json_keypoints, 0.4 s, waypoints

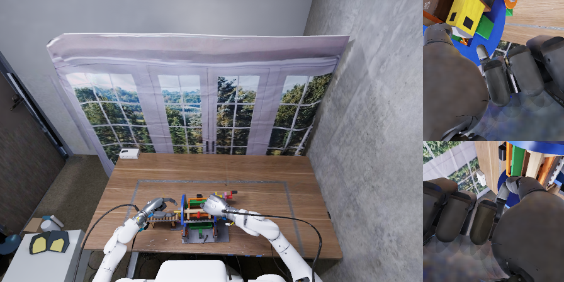R 419 -23 276, 61 9 -78, -50 -72 -47, 0, tips -62 -159 218, -63 -162 221, -35 -148 128, -15 -150 123, 1 -156 117. L 453 165 185, 3 -77 -64, 100 4 0, 43, tips -61 144 221, -60 197 222, -27 155 120, -5 155 118, 13 161 109. Camera -129 -55 1312, 70 1 -71, 1 -100 -1
{"right": {"points": [345.0, -32.9, 370.4, 423.7, -15.3, 281.0, 413.7, -29.8, 271.5], "thumb": [-62.3, -158.9, 218.4], "index": [-63.0, -162.3, 220.7], "middle": [-34.6, -147.5, 128.2], "ring": [-14.8, -149.8, 122.6], "little": [1.1, -155.9, 117.4]}, "left": {"points": [448.9, 256.8, 262.2, 484.4, 165.8, 185.5, 421.1, 163.4, 185.3], "thumb": [-60.9, 143.9, 221.2], "index": [-60.0, 196.8, 221.7], "middle": [-27.2, 155.2, 119.8], "ring": [-5.1, 154.7, 117.7], "little": [13.2, 160.9, 109.0]}}

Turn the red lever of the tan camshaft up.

{"right": {"points": [294.9, 1.0, 336.9, 379.7, 22.2, 254.1, 372.7, 5.8, 245.1], "middle": [-34.6, -147.7, 128.1]}, "left": {"points": [448.7, 256.6, 262.4, 484.9, 165.7, 185.7, 420.1, 163.1, 185.5], "thumb": [-60.7, 144.7, 221.1], "index": [-59.7, 196.0, 221.6], "middle": [-27.1, 155.1, 119.9], "little": [13.2, 161.0, 108.8]}}
